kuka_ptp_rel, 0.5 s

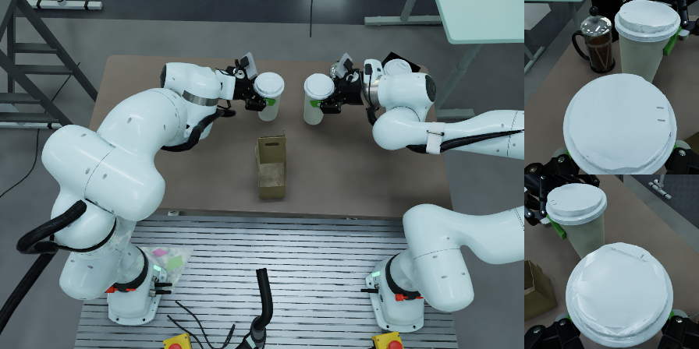R joints -80 55 93 -147 -34 174 -32, 512 -144 160, 34 77 -54, 91 -41 0, 79. L joints -106 13 79 -128 -102 133 121, 517 6 156, 27 -82 -50, -95 -31 0, 79. Camera -249 10 1164, 43 1 -90, 3 -100 0

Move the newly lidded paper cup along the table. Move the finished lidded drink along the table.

R: PTP_REL {A1 16.79, A2 -6.23, A3 -9.58, A4 10.98, A5 3.72, A6 5.95, A7 3.69}
R: GRIP(79.0)
L: PTP_REL {A1 16.57, A2 9.66, A3 -6.90, A4 6.61, A5 -1.51, A6 -10.37, A7 -2.13}
L: GRIP(78.4)
